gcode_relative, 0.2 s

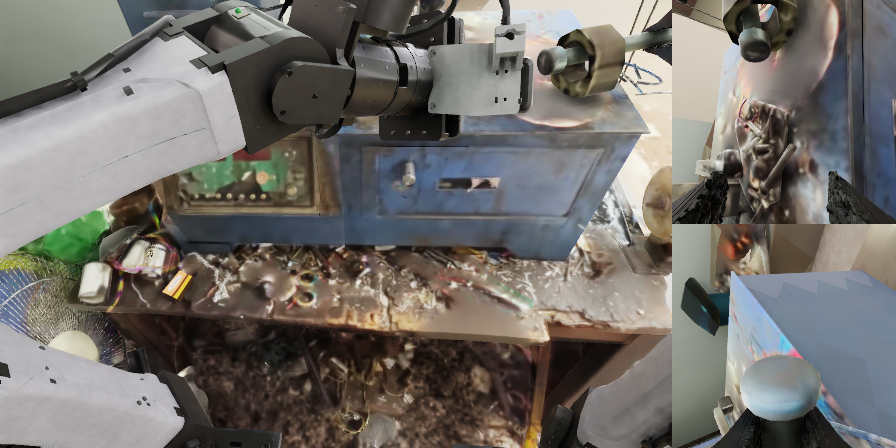R 428 -333 299, 80 25 -55, -51 -19 -84, 19. L 297 -82 320, 67 -59 -45, -58 -4 -81, 52. Camera -97 -4 564, 64 9 -76, 8 -100 -5

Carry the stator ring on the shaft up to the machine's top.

T1 G91 G1 X-0.1 Y-0.3 Z-0.6 A0.1 B-0.1 C0.0 S0.0
T2 G91 G1 X-9.5 Y18.8 Z3.3 A-0.3 B0.2 C-3.1 S52.2
